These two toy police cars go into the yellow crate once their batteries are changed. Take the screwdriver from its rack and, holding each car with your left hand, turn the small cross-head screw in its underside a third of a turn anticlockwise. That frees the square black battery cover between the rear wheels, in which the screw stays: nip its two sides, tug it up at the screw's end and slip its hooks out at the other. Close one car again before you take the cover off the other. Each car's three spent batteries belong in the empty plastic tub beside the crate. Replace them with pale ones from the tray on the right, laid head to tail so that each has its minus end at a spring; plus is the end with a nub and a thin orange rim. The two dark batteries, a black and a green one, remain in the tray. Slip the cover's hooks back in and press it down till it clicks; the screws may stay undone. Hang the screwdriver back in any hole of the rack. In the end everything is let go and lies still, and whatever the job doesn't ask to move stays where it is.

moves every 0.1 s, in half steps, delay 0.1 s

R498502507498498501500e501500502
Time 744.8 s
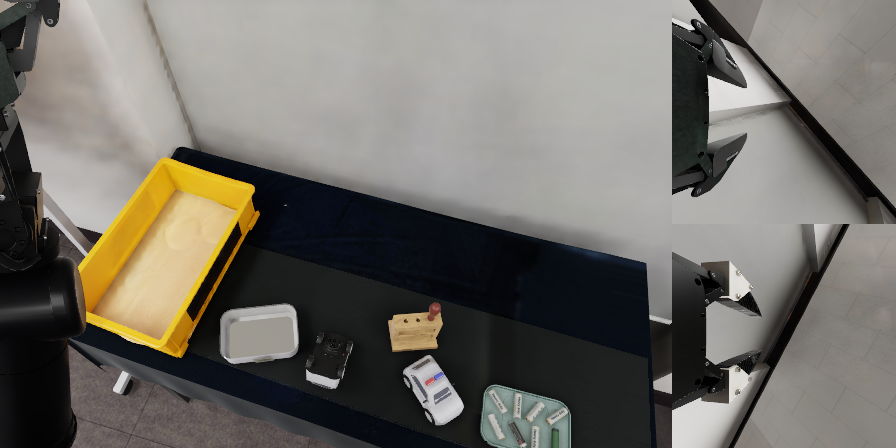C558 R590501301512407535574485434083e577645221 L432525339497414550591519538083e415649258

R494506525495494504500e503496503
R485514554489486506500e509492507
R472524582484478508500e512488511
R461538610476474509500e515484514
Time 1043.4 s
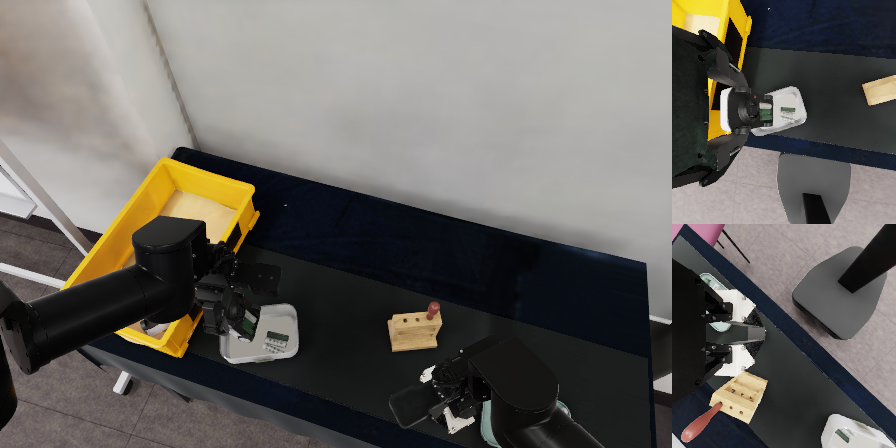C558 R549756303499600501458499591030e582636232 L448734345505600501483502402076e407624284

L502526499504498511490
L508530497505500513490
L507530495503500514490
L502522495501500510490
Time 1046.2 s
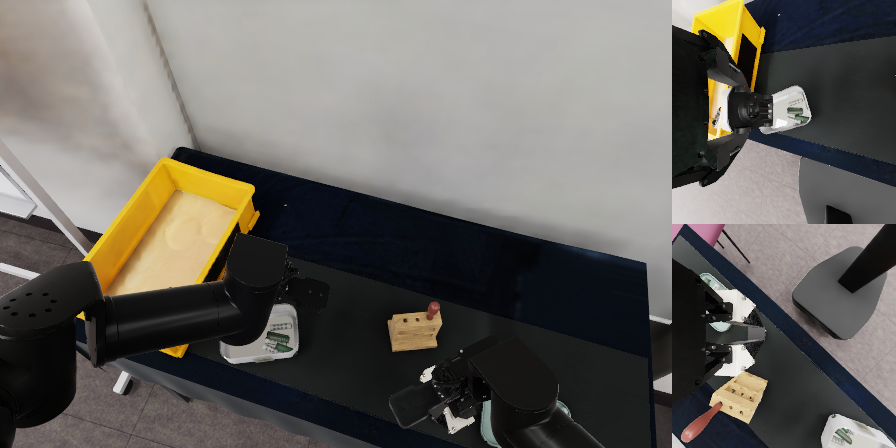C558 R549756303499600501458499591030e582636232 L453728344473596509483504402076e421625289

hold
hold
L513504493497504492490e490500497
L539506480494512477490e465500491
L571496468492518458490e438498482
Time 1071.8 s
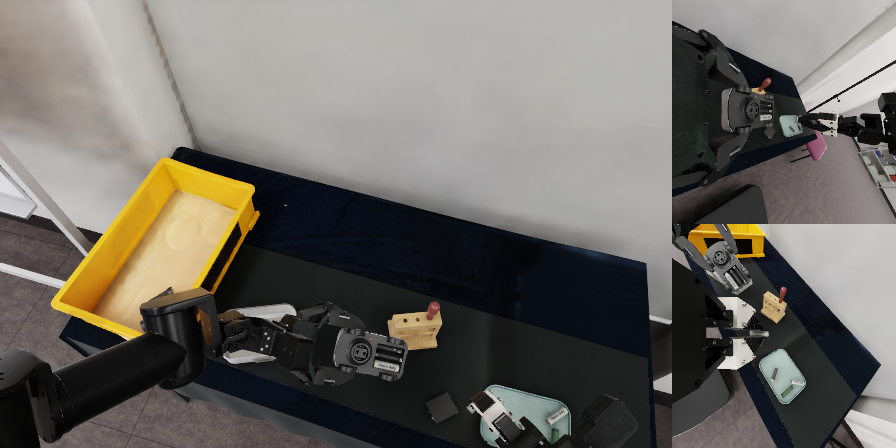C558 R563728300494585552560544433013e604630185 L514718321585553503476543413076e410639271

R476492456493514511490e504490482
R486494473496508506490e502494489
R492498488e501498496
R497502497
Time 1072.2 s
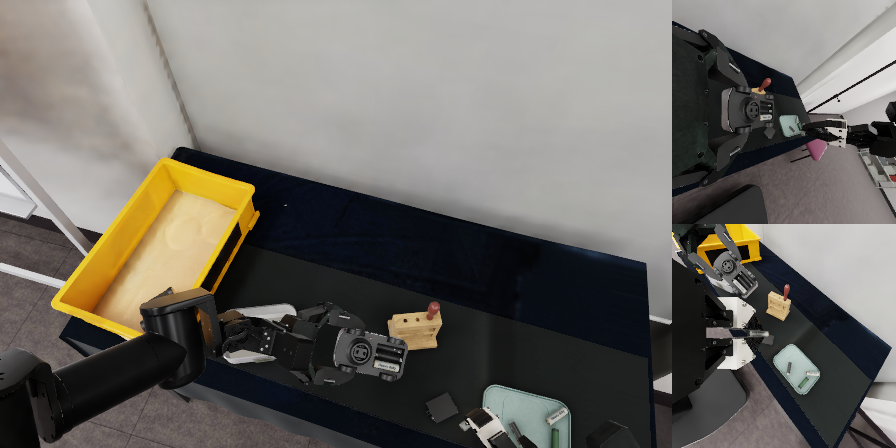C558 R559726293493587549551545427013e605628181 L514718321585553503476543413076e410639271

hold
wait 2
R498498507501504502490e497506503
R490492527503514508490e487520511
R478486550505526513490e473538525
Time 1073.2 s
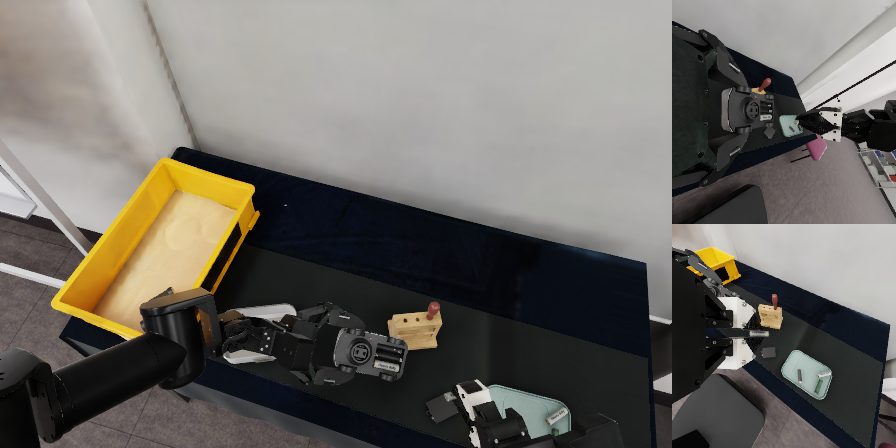C558 R552723305495585552520552417013e595639189 L514718321585553503476543413076e410639271

R397468556496538536490e426552571
R392466543493532534490e429540568
R397470528492526531490e435530561
R414472522494518524490e448520550
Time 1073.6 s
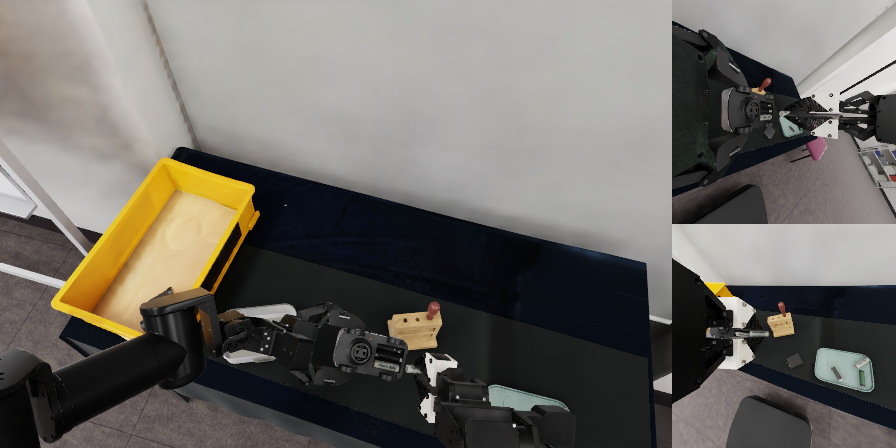C558 R534717314489586549486548413013e582649201 L514718321585553503476543413076e410639271

R445482513495510515490e467510533
R475490507498504507490e486504514
R495498504
hold
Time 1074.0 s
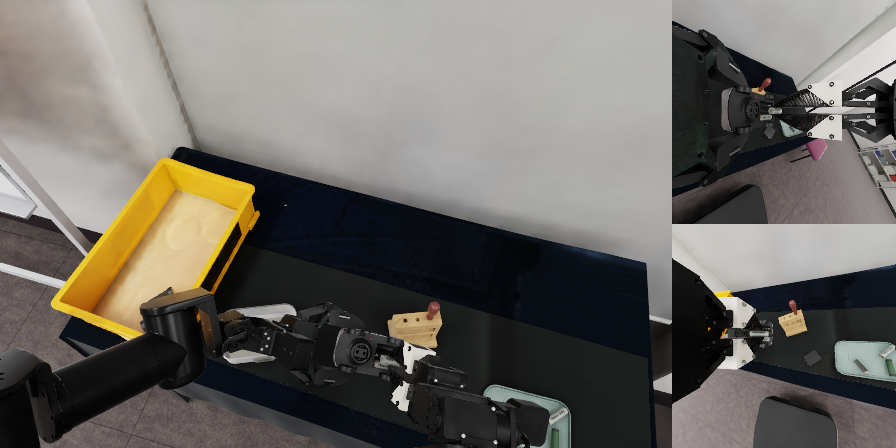C558 R525715316484587547476543413013e576651207 L514718321585553503476543413076e410639271

hold
hold
R496506506
R493514509501502497490
R488516508
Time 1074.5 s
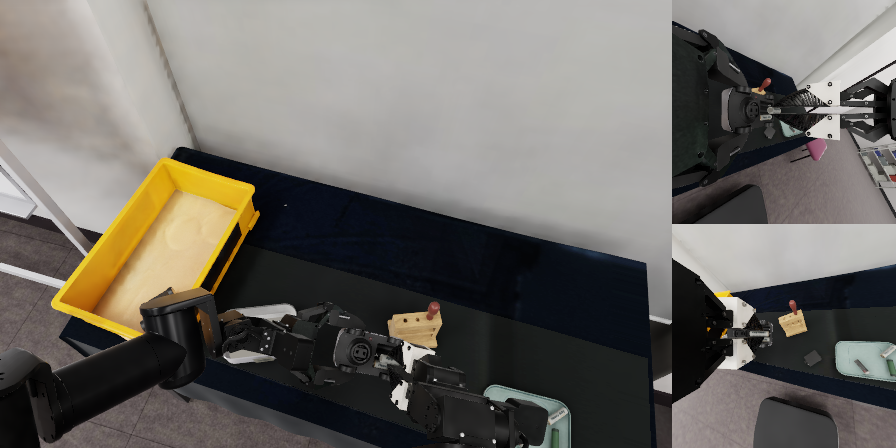C558 R525715316485586548476544413013e575651207 L514718321585553503476543413076e410639271

R489512504
R494506506
R498506505
R496506506
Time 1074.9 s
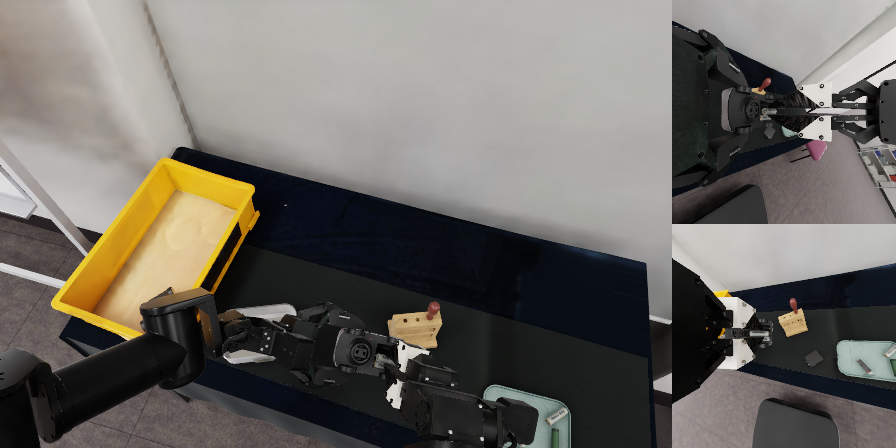C558 R523718317486587548475544414013e573652208 L514718321585553503476543413076e410639271

R498506505
R497502503
hold
R499498503502502499514
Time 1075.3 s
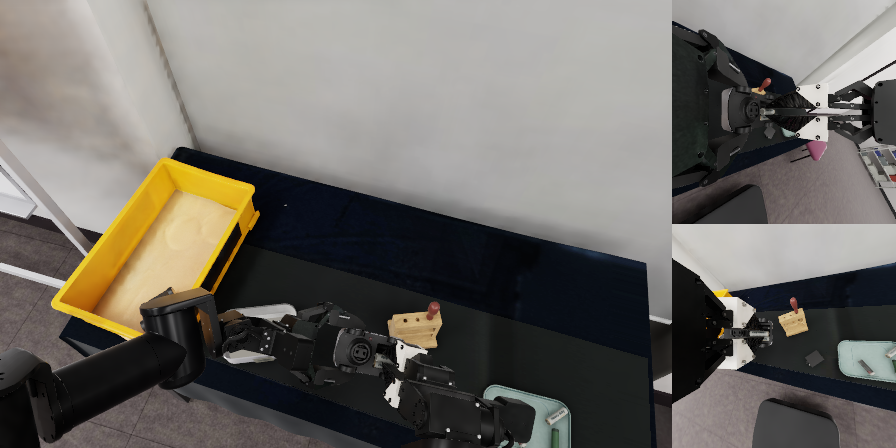C558 R523719318486587548475544413013e573652208 L514718321585553503476543413076e410639271

R499498503502502499507
R497500499500500500505
hold
hold
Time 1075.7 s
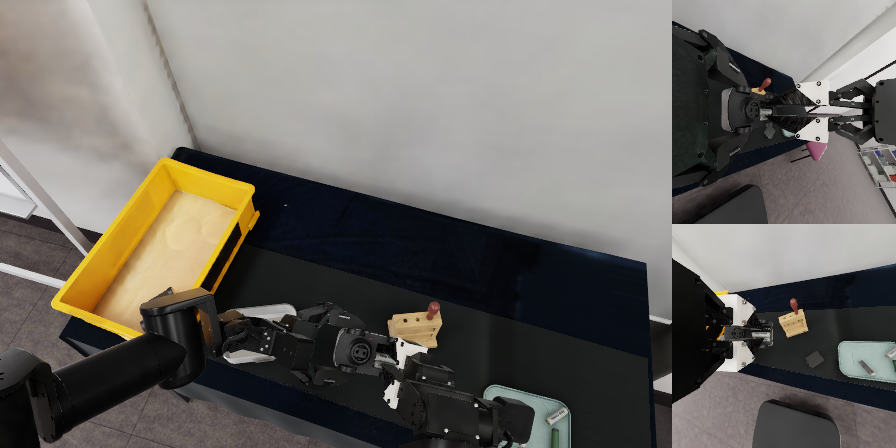C558 R523718318486586549475544414019e573652208 L514718321585553503476543413076e410639271

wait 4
R502490495
R505480490
R504484492
R504482492501500502510
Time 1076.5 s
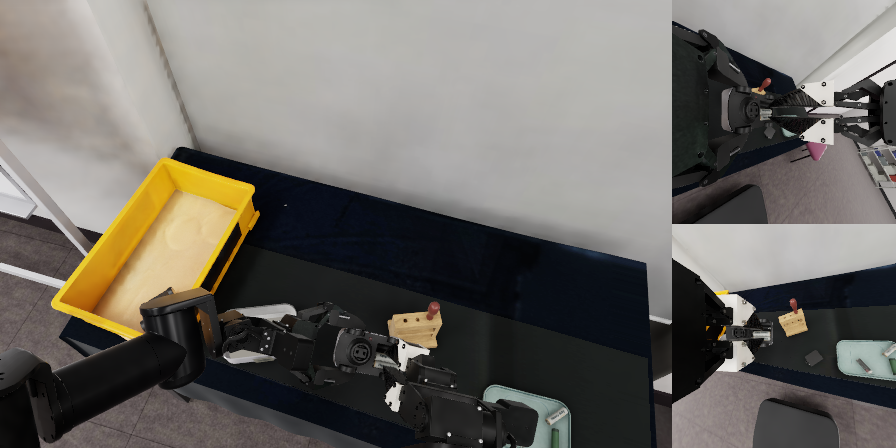C558 R523717317486586548475544414019e574652208 L514718321585553503476543413076e410639271

R506478487500500500510
R507476489502500499509
R502486495
R499496498
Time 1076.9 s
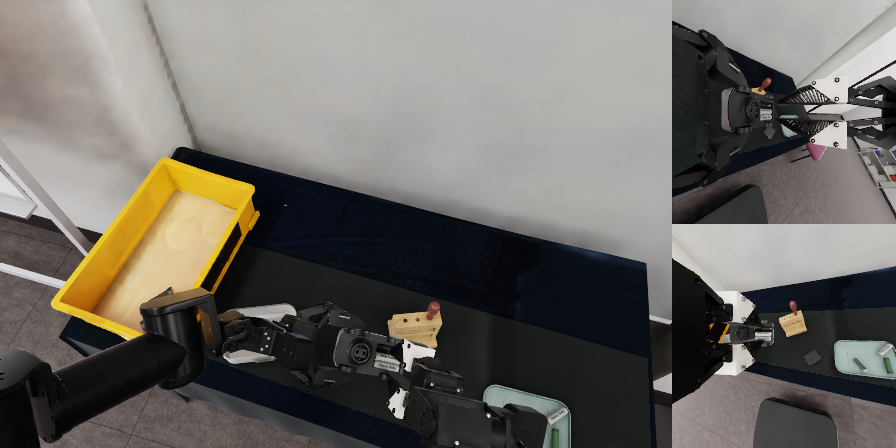C558 R524713315486586549475545414028e575651207 L514718321585553503476543413076e410639271

hold
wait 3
R522508496498494494500e522490501
R574522488493480481500e567464497
R623528482492472471500e602438493
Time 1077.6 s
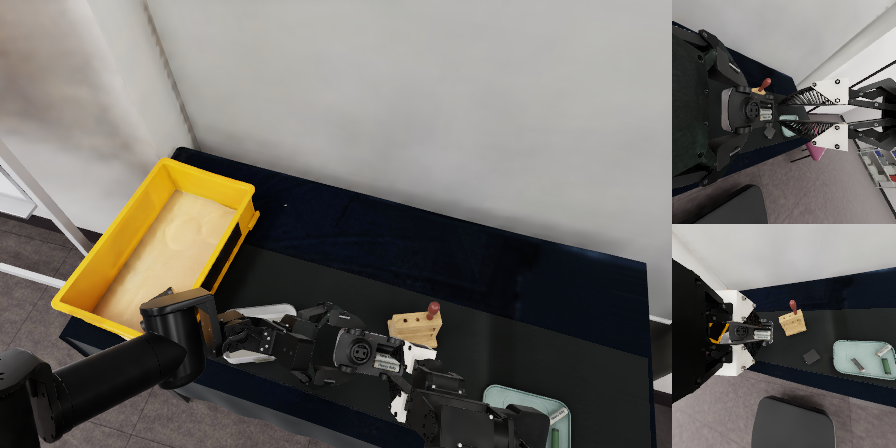C558 R526714313486587547480544412030e578650207 L514718321585553503476543413076e410639271

R625518487495478474500e588440492
R571506496497490486500e545468495
R522498503
R501496504
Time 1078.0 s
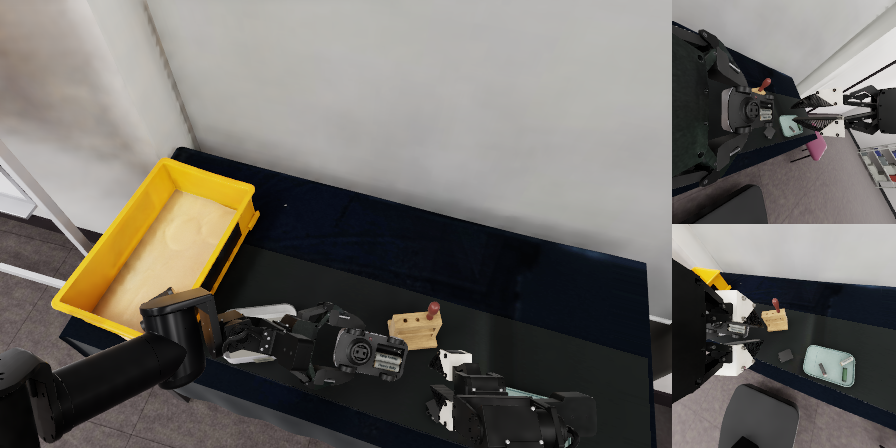C558 R543718310492591542496542409030e591642205 L514718321585553503476543413076e410639271

R501498504
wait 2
R499498503
hold
R504502505e500500500
R514512510501496496500e501498504
R530528519500492489500e503496509
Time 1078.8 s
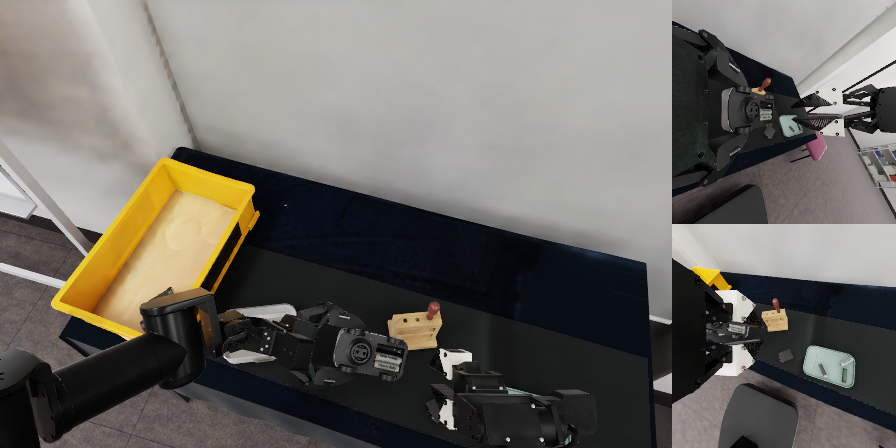C558 R544718311492591542497542409030e592641206 L514718321585553503476543413076e410639271

R549544523498488484500e503492516
R564556526494484479500e506490521
R580564527492480477500e505488526
R592570527491478476500e506486528
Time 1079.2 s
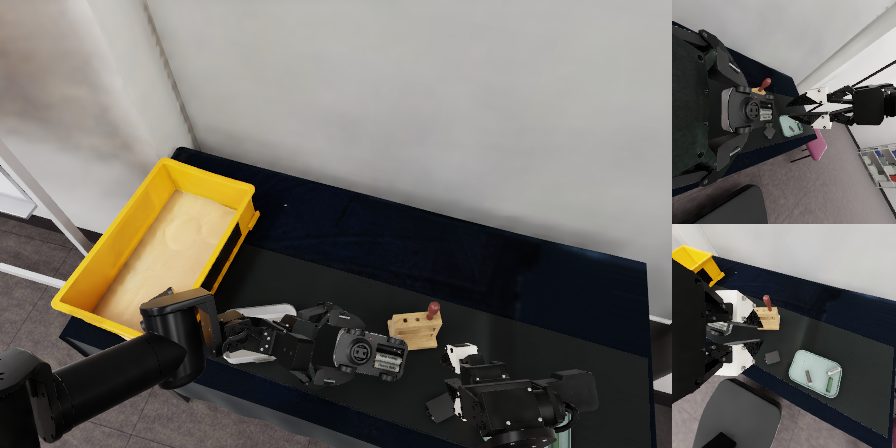C558 R553727315498592539512539409030e592640209 L514718321585553503476543413076e410639271

R605574516488478477500e506482530
R615574506484478478500e507480531
R624570496483480481500e507478531
R626564485483482481500e507478531
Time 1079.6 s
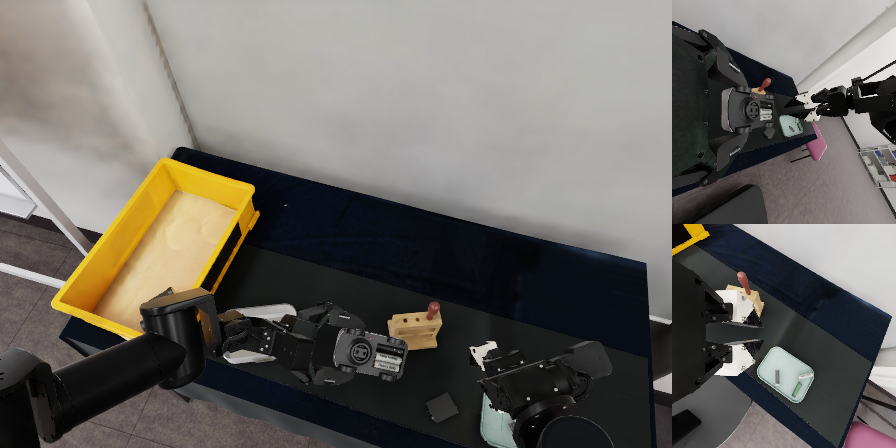C558 R572742318506595531532528409030e594637215 L514718321585553503476543413076e410639271

R624556473479484484500e506478530
R618546462479484488500e506478530
R613534460480488492500e508478527
R602524453481492494500e506478523
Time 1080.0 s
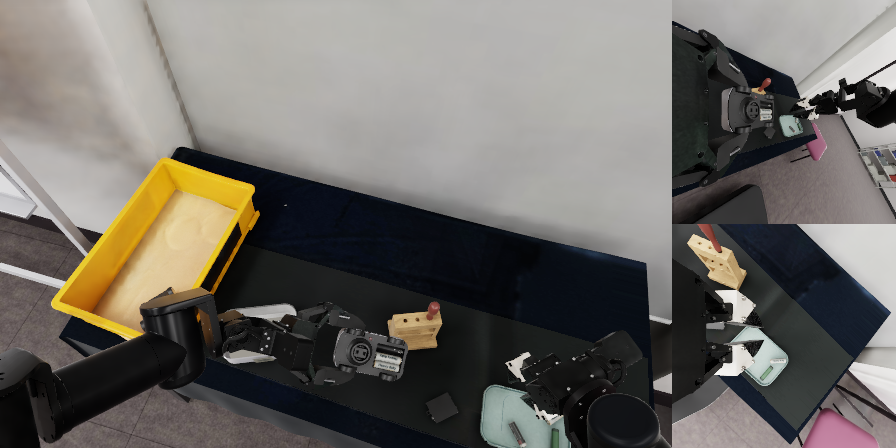C558 R595753311511598519545512412030e595633220 L514718321585553503476543413076e410639271

R588516454484494497500e505482520
R566508459487494498500e503484516
R550504467489496500500e504488511
R529502481e502494506
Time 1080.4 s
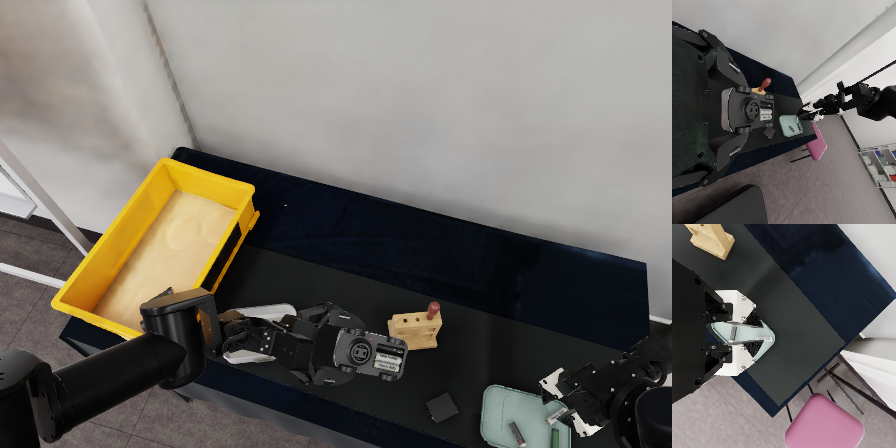C558 R610756303512599508550501413030e596629224 L514718321585553503476543413076e410639271

R513502493e501498502
hold
hold
hold
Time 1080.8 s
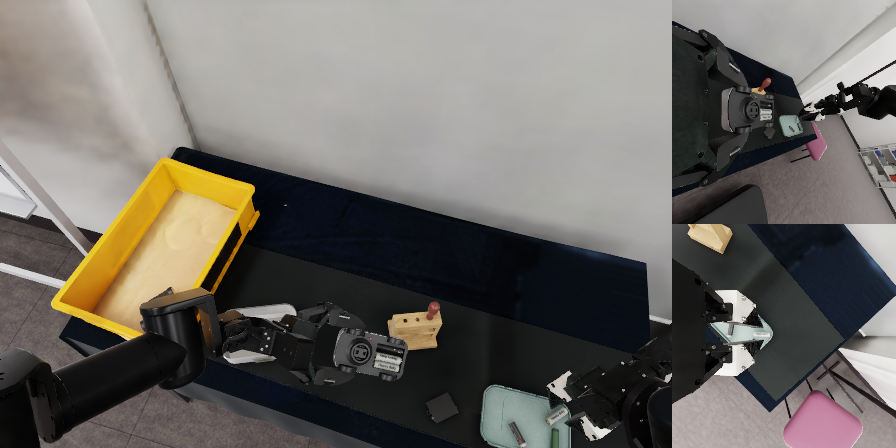C558 R613756301512599507550500414030e595629225 L514718321585553503476543413076e410639271

hold
R501512497500502500500
R502522499500504500500
R499526498499504498500
R498516501
R497516499
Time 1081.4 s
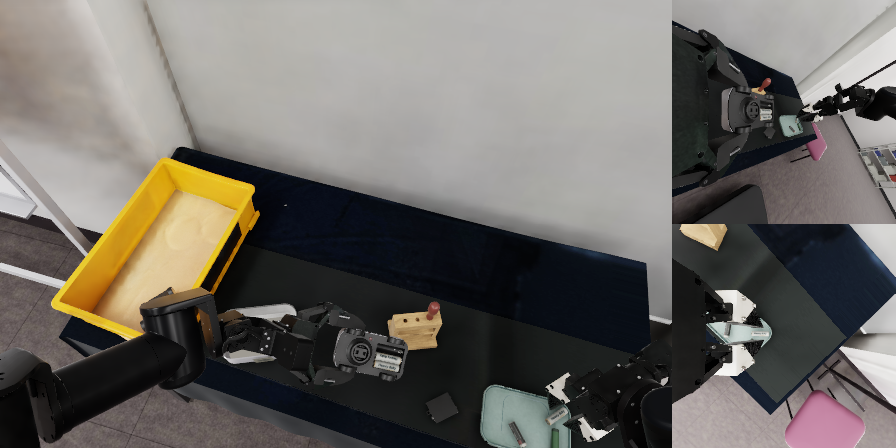C558 R613759301512599507548500412030e593630227 L514718321585553503476543413076e410639271

R499518498
R499518498
R498512501
R498510501
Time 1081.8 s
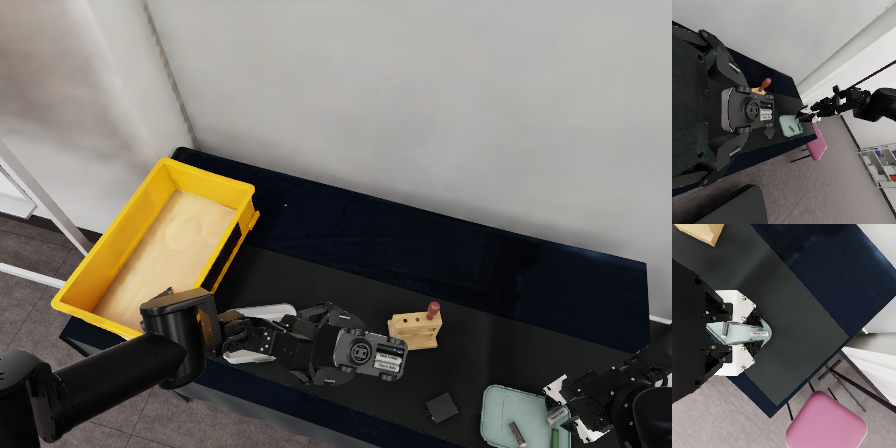C558 R613762301512599507548500412030e591631228 L514718321585553503476543413076e410639271

R498508501
R497508499
R498504501500500500471
R498502501500500500471
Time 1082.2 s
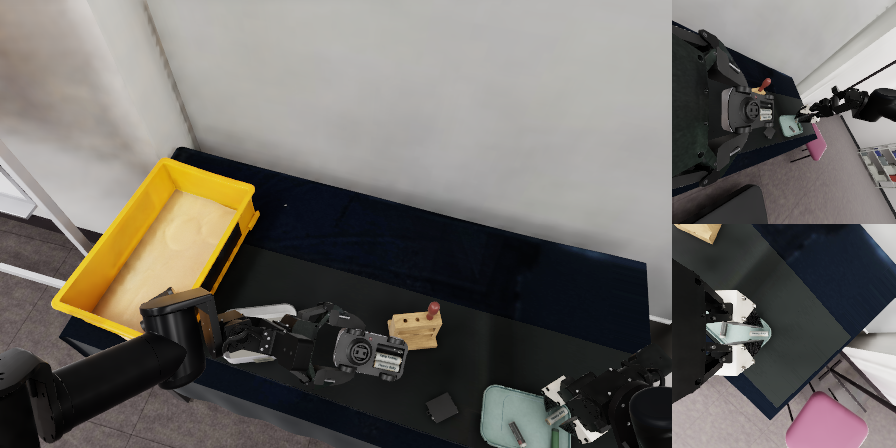C558 R613764301513599507548500412027e590631230 L514718321585553503476543413076e410639271

R498500501500500500478
R498500501500500500489
R498500501500500500488
R500500500500500500488
R498488501
R498476501
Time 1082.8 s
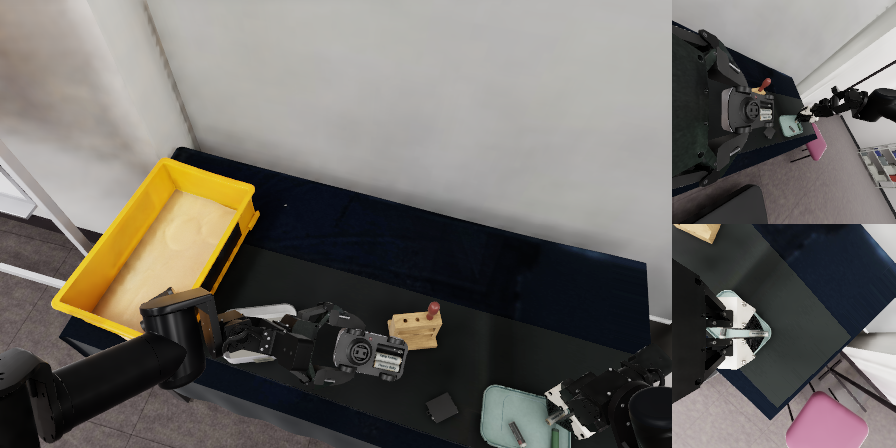C558 R613763301513599507548500412013e590631229 L514718321585553503476543413076e410639271

R500470500
R504470499
R502482499
R502494499
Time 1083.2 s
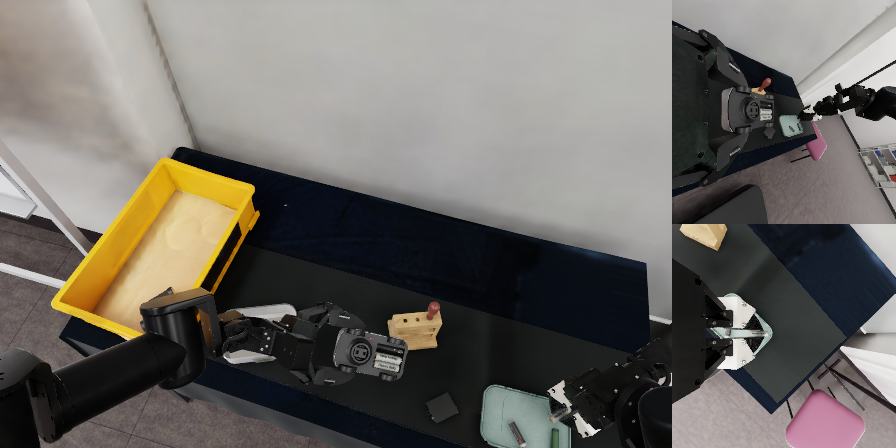C558 R613758301513599507548500412013e594630226 L514718321585553503476543413076e410639271

hold
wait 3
R496500501e500500500
R484500510503500501490e499504496
R467500520507500502490e500508489
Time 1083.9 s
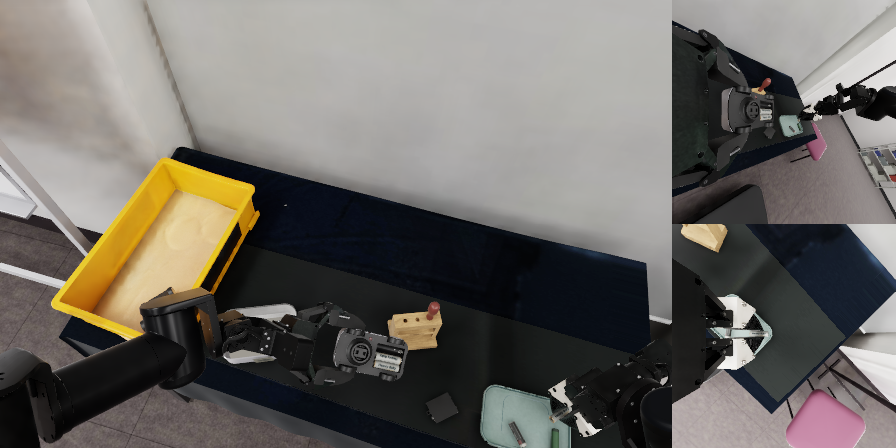C558 R612758302512599507547500412013e594630225 L514718321585553503476543413076e410639271

R445498530511502502490e500514481
R428494536514502504490e499518475
R414488539517504507490e499520468
R404478541520506508490e502520463
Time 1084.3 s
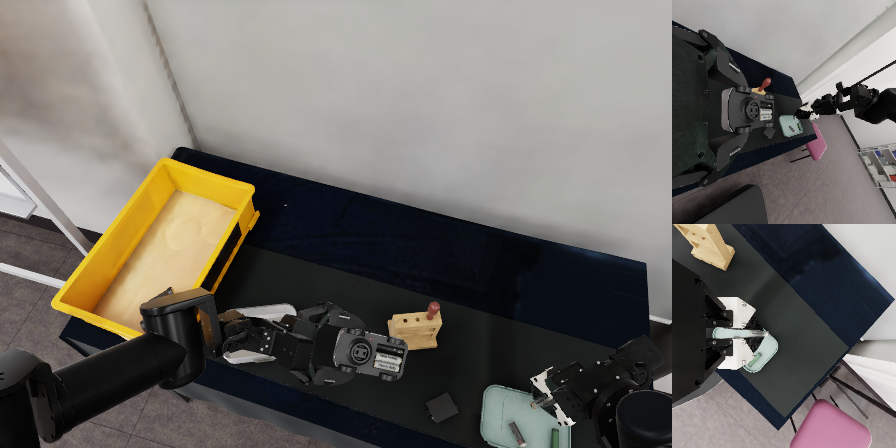C558 R602756309511598516545509411013e594632222 L514718321585553503476543413076e410639271

R396466537522508509490e502522459
R388452536526510512490e501522455
R385440528524512515490e500522453
R388428519523514517490e500520451
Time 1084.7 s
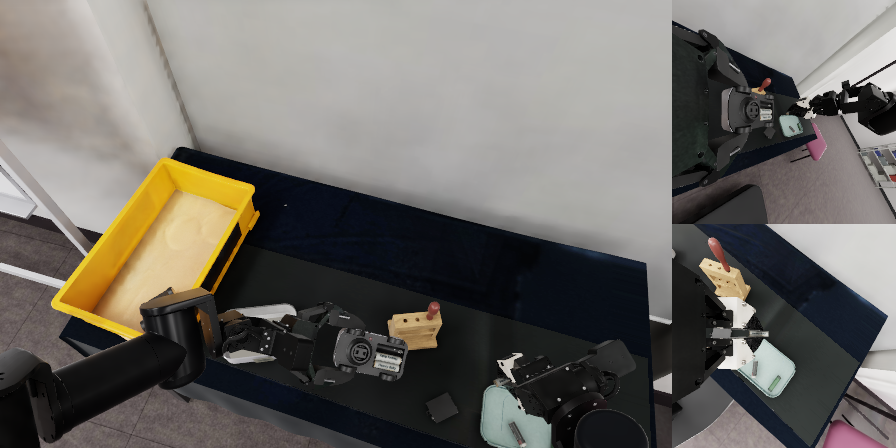C558 R583748317507595531537527411013e594636214 L514718321585553503476543413076e410639271

R392416513524516519490e500518451
R401408503522516520490e500516451
R409404494521518522490e498514454
R421404488519518523490e499510456
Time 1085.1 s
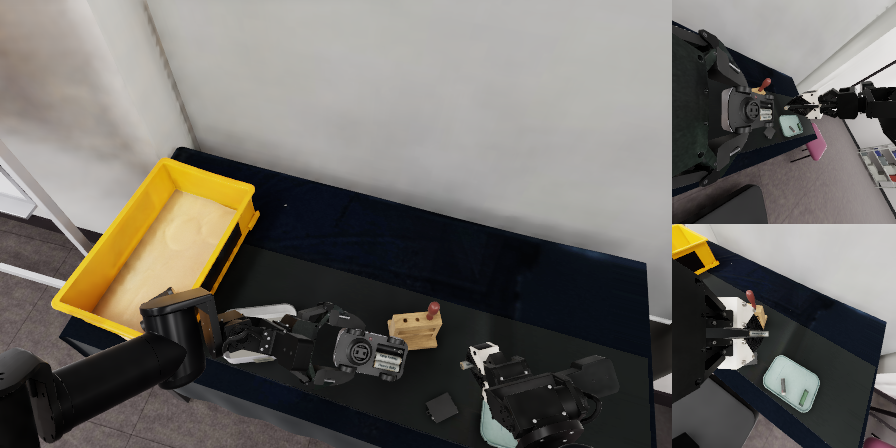C558 R563730320500589546522545413013e594639205 L514718321585553503476543413076e410639271

R432408482516518522490e498508458
R443414478514516521490e497506463
R453424476511514519490e499506468
R467438478507512514490e499504475
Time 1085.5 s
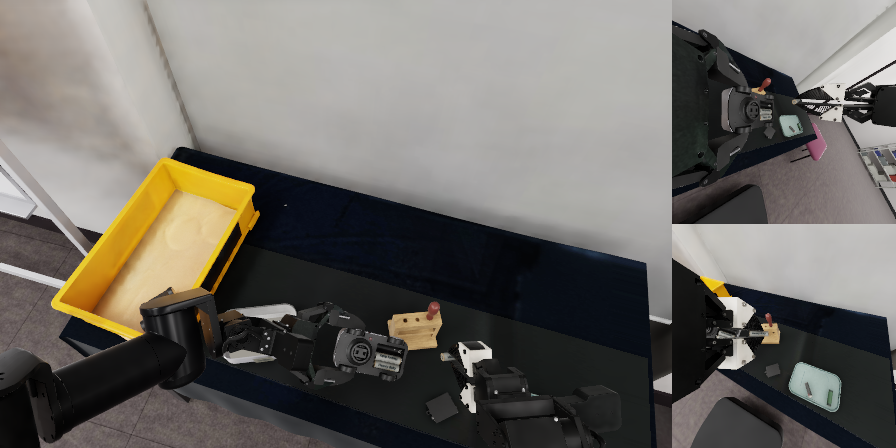C558 R551712317494583556503556417013e594641198 L514718321585553503476543413076e410639271

R477454483506508511490e498502482
R484472491505504507490e500502487
R494490496e500500494
hold
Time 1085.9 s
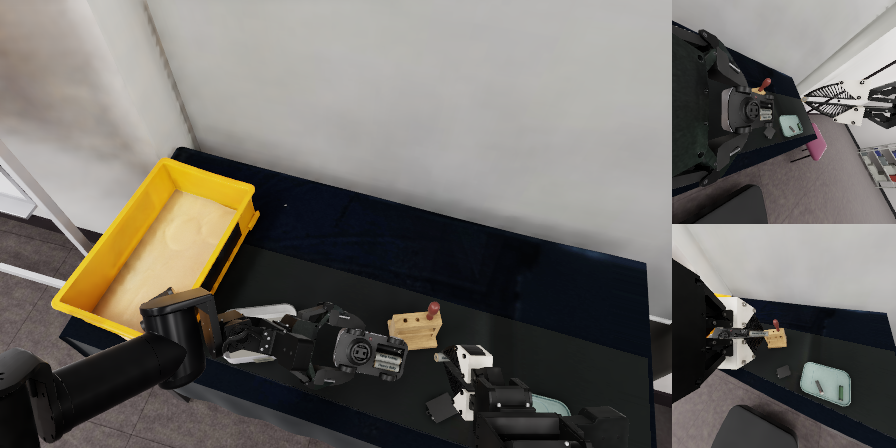C558 R547704315491580559495559419013e594641194 L514718321585553503476543413076e410639271

hold
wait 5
R471514508505506507490e477520502
R411542523514522521490e420560501
R356566519517532530490e368586498
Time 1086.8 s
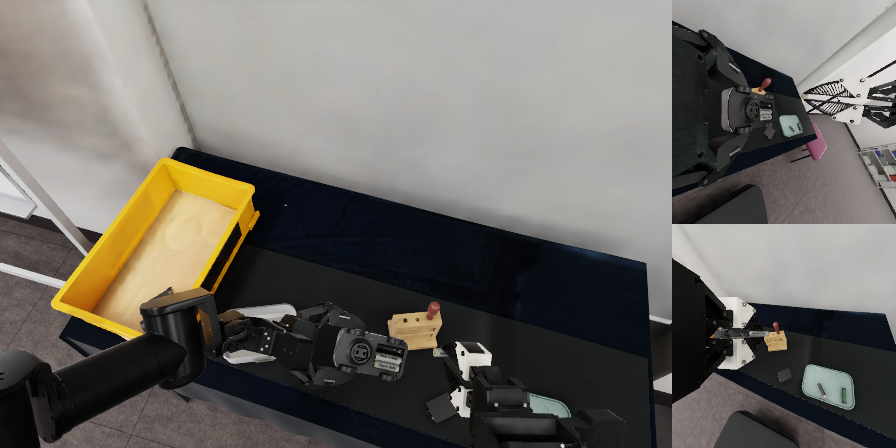C558 R545704318493577564489563423013e590644194 L514718321585553503476543413076e410639271

R359562497509526526490e375570494
R421534488501510515490e434532494
R479510495
R504502501
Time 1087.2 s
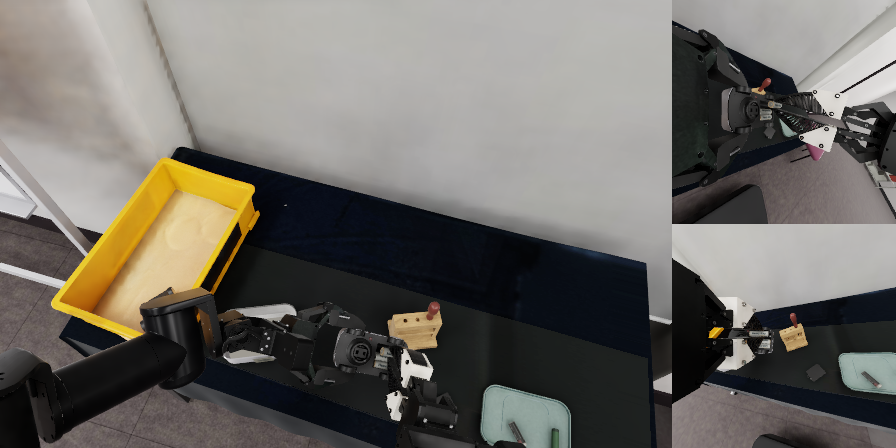C558 R525713319491571570471565430013e573654194 L514718321585553503476543413076e410639271

hold
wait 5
R497508503500504494490
R492516507499506490490
R477518506497504491490
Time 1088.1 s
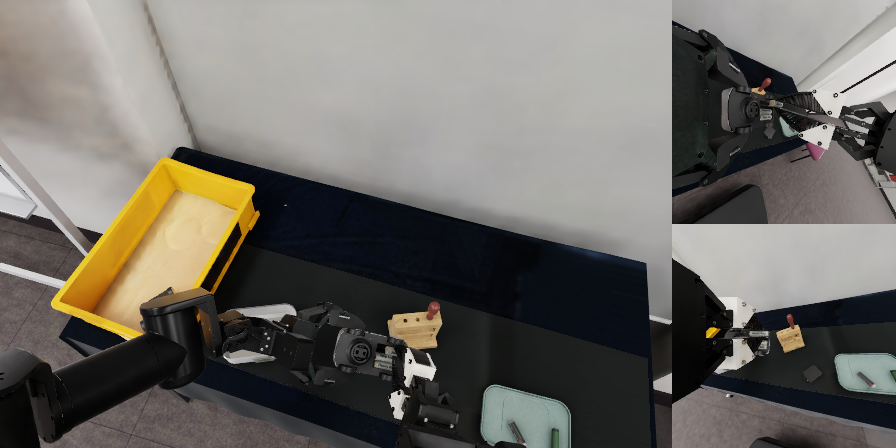C558 R527714319495572570471566431013e571655194 L514718321585553503476543413076e410639271

R483510506498502494490
R489504506
R496504506
R496504506
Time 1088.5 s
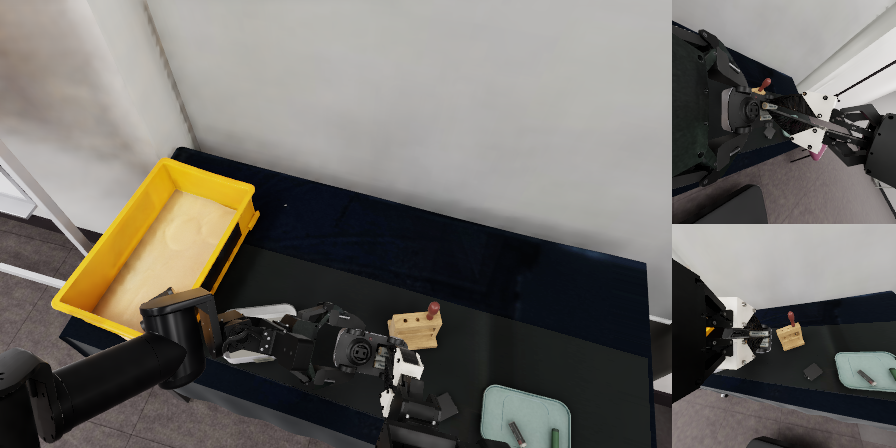C558 R525716320499573569472566430013e567656198 L514718321585553503476543413076e410639271

R496504506
R496500506
R498498505
R497498503500500500514
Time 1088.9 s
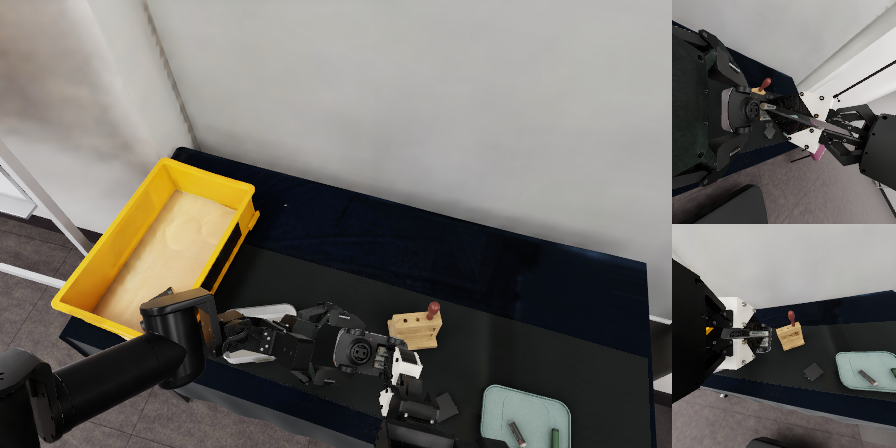C558 R524717321499573569472566430013e566656198 L514718321585553503476543413076e410639271

R499498503500500500507
R498498501500500500505
hold
hold
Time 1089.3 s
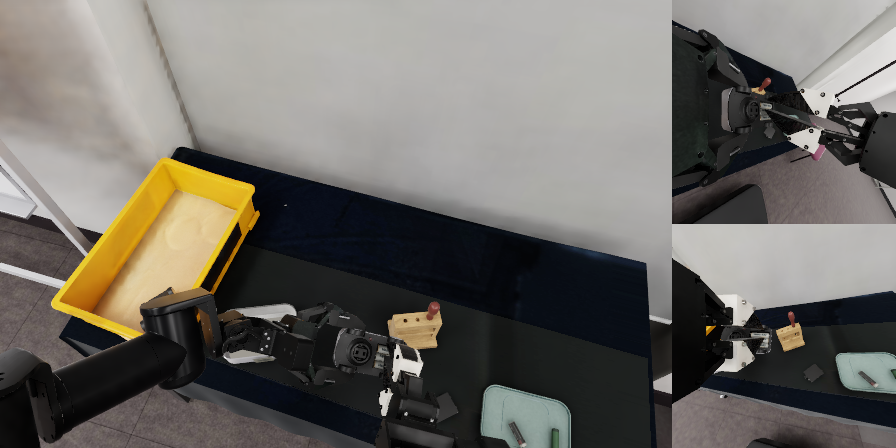C558 R524717321499572569472566430019e566656198 L514718321585553503476543413076e410639271

hold
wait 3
R500490494
R502480489
R507472489500500500538
